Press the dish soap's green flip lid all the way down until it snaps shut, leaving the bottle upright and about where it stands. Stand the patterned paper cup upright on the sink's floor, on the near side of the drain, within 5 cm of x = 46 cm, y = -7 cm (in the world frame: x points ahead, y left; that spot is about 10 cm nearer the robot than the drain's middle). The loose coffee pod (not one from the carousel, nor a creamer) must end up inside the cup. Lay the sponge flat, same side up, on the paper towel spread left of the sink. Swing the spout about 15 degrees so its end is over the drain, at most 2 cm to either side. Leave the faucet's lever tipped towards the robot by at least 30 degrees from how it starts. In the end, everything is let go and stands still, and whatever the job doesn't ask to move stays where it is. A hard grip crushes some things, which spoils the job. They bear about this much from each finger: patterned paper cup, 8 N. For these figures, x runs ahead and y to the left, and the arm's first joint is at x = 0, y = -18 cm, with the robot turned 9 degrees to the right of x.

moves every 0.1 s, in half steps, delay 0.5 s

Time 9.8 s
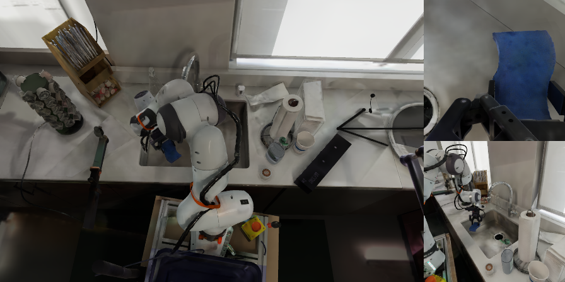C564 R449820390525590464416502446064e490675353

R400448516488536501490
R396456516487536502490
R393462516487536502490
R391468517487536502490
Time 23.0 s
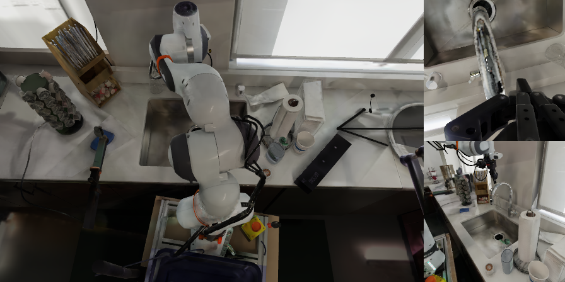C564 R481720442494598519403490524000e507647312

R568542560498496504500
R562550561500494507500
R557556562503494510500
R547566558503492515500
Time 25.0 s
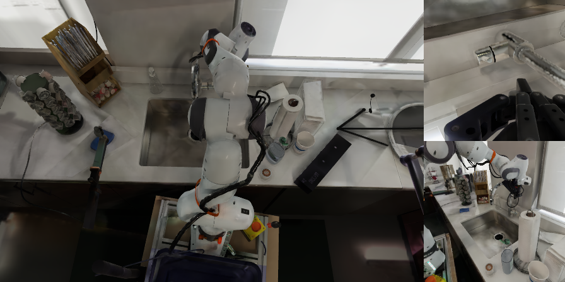C564 R509762470463590521409460513000e517663344

R497510520503496508500
R497512517503496508500
R499514516503498508500
R499514516503498508500
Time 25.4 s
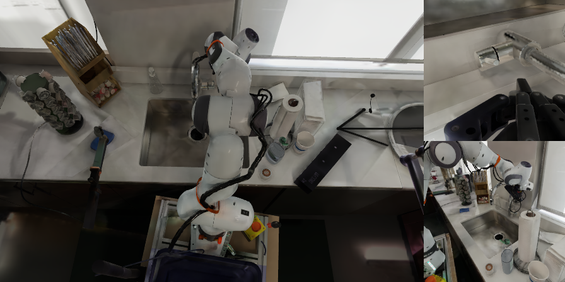C564 R509768472459589520411456511000e519667348

R500510517503498508500
R499504516503498508500
R498498514504498505500
R497496512
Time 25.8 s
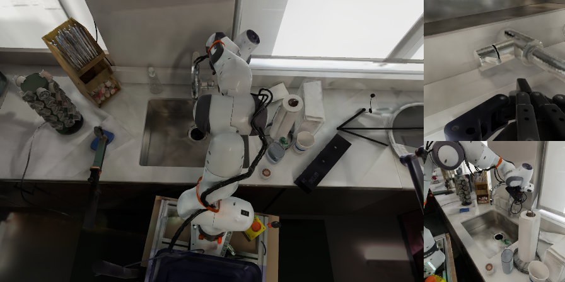C564 R509771473457588520412455510000e520669350

R497492510
R497492510
R499494508
R502498506
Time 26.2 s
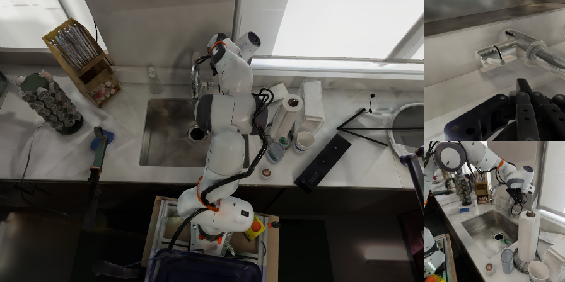C564 R509773474456587520412453510000e521670351

hold
hold
hold
hold
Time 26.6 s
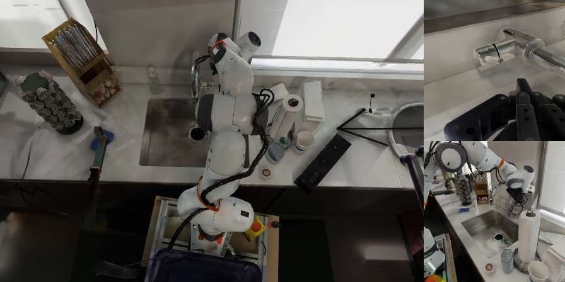C564 R509772475455587521413452509000e521671352

hold
hold
hold
R502522499
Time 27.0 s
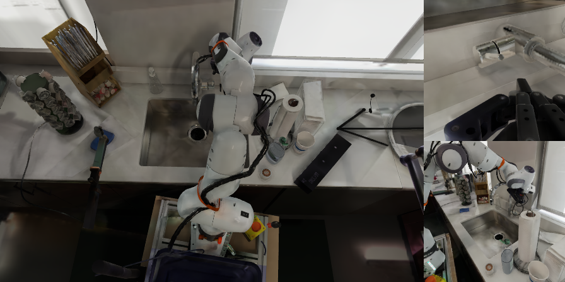C564 R509772476454586521413452509000e522672352

R504546502
R508568501
R514582505
R513570493
R509552481
R506534471
R503522460
R502516459
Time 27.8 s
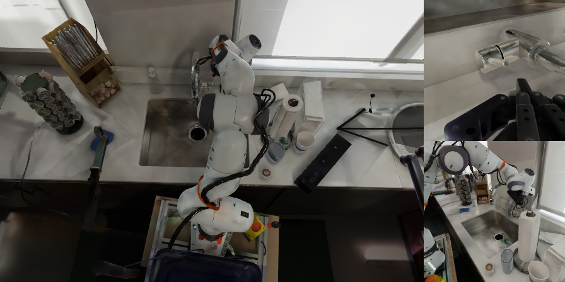C564 R509779475454586520413451509000e522674354

R501514457
R501512457
R499510458
R499508458
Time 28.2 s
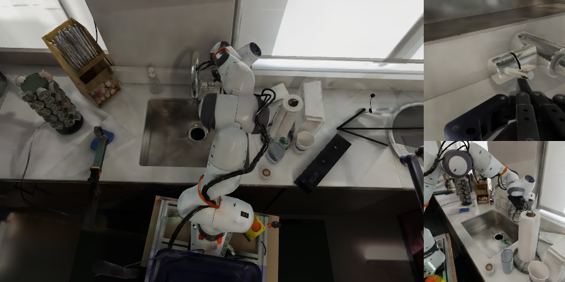C564 R511787474453586521413451509000e523676356

R499508461
R499508461
R500508463
R500504466
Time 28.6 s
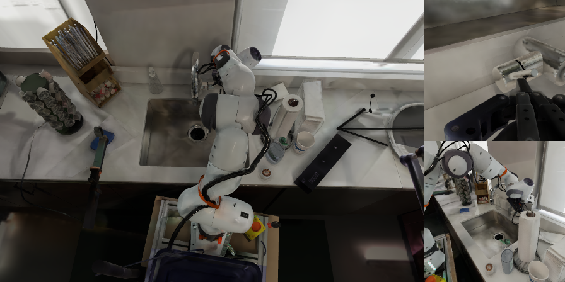C564 R511790472453586521414451509000e524676355

R498500470
R498496474
R498494474
R500494476
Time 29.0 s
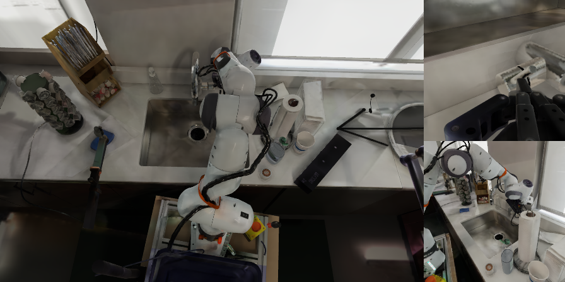C564 R511791470453586521414451509000e524676355

R500494476
R499496478
R499498481
R499500486
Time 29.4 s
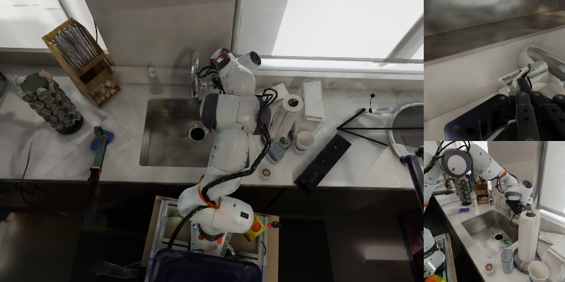C564 R511792469453586521413451509000e524675355

R500504493
R500504497
R500504503
R501502504
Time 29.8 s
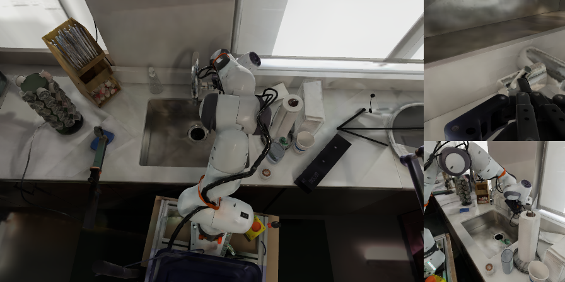C564 R511791467454586522413451509000e524673353

R500502507
R500502507
R500502507
R500502507
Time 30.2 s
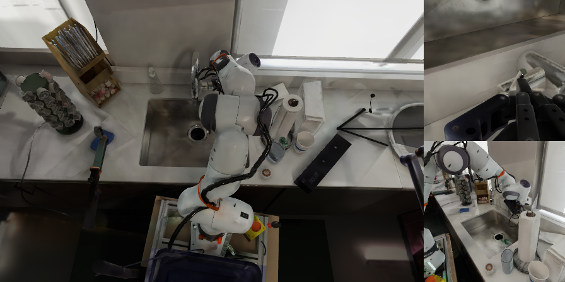C564 R511791465454586521413452509000e524672352

R500502507
R500502507
R517456500500498497500
R534410493500498493500
R556386465500496490500
R568374431496496488500
R570398402493498487500
R563426383491498487500
R554452377489498488500
R548466376490496490500
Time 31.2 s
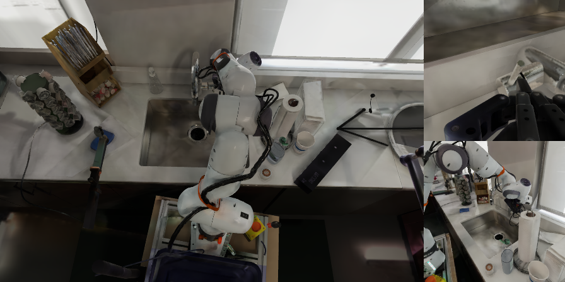C564 R514785467456587523412453507000e523669349

R547468377490496490500
R548468379493496490500
R551464379493496490500
R549462380493496490500
